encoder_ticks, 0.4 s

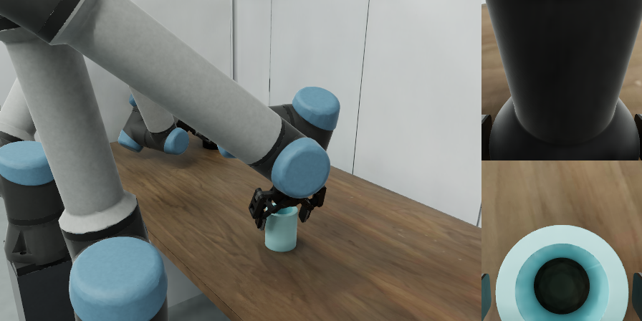R joints -196 -100 139 -129 -67 -91, 382 -118 53, 10 38 -92, 97 -26 0, 85. L joints -162 -53 120 -206 -116 21, 601 471 18, 78 -21 -59, -26 -97 0, 85. Camera -161 -741 502, 54 76 -36, 82 -58 0
-181,914,3627,583,1288,1013,85,203,1444,3418,-299,726,2283,85

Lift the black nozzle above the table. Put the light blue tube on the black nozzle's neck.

-179,915,3625,584,1288,1015,43,201,1444,3415,-298,727,2282,42
